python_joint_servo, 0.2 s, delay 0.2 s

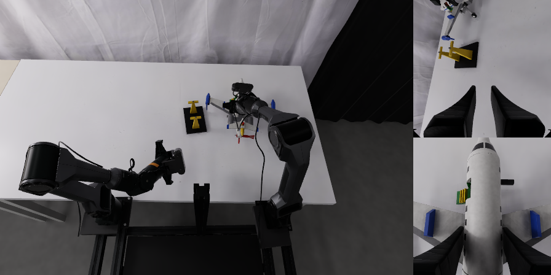R joints 13 109 -66 -27 27 47, 431 -186 87, 52 -4 -86, -9 -100 0, 52. L joints -82 76 -18 -87 -41 107, 186 82 116, 72 -33 -60, -68 -21 -70, 20. Camera -191 -29 918, 49 -1 -87, 2 -100 2
right.servo_j([0.228, 1.907, -1.159, -0.471, 0.473, 0.817])
right.gripper.move(0.052)
left.servo_j([-1.431, 1.334, -0.316, -1.519, -0.709, 1.869])
left.gripper.move(0.020)

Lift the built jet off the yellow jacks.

right.servo_j([0.227, 1.929, -1.154, -0.467, 0.480, 0.831])
right.gripper.move(0.011)
left.gripper.move(0.021)
